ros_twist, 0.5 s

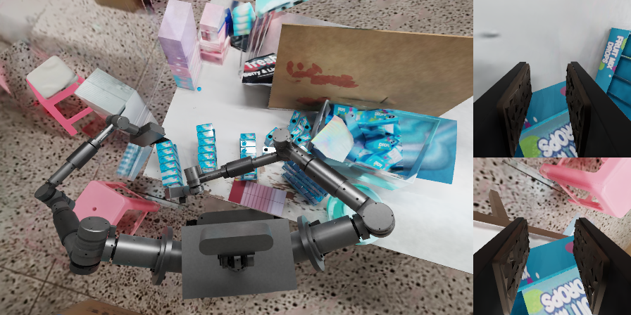R 238 269 78, 16 45 -88, -15 89 43, 29. L 491 318 80, -6 -54 -84, 14 -84 53, 22. Camera -4 -3 1340, 29 -2 -96, -8 -100 0

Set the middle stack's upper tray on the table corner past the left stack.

right_twist: {linear: {x: 0.000, y: 0.002, z: -0.061}, angular: {x: 0.00, y: 0.00, z: 0.00}}
right_gripper: {position: 0.028}
left_twist: {linear: {x: -0.001, y: 0.004, z: -0.060}, angular: {x: 0.00, y: 0.00, z: 0.00}}
left_gripper: {position: 0.021}
